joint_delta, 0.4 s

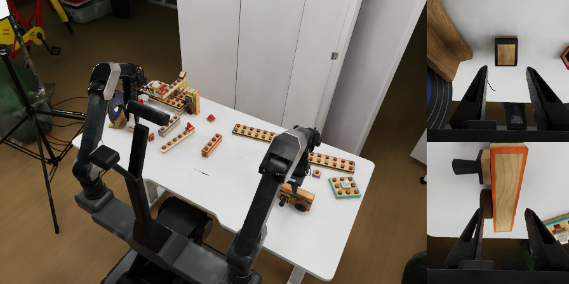R joints -4 122 -93 61 -8 -94, 345 -377 91, 1 -13 -99, 100 2 1, 48. L joints 12 132 -102 71 2 9, 334 407 64, -17 -1 -99, 5 -100 1, 49. Camera -457 -517 1042, 61 38 -69, 53 -85 0

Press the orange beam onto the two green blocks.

R502501508491500502467 L500500500500500500501
